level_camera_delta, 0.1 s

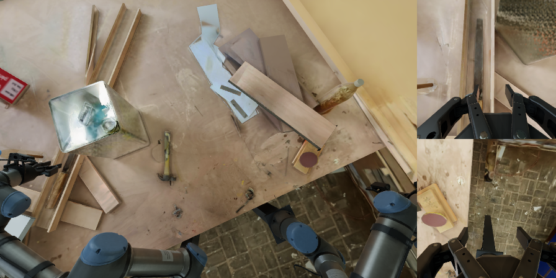R 734 829 -113, 1 100 0, 51 0 -86, 88. L -764 887 34, 8 94 33, 98 -1 -22, 52. Camera 1083, 0 98 18, 100 0 0

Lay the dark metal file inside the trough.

R500500500500500500501 L550489454500494500517
